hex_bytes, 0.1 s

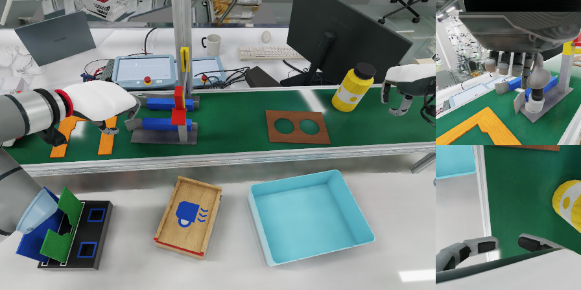R 512 506 496, 0 100 0, -7 0 100, 23, tips -26 99 206, -24 141 209, -33 93 138, -54 91 136, -77 93 132. L -238 558 445, 5 100 6, 59 -8 80, 41, tips 5 99 201, 7 159 202, 21 107 130, 41 110 127, 63 116 119. Camera 825, 4 83 56, 100 -5 0

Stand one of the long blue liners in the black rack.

800800800800800800BC68008008008008008008008008008008008008008008007FD8137F17FD7F87E789C800800800800800800800800800800800800800800800
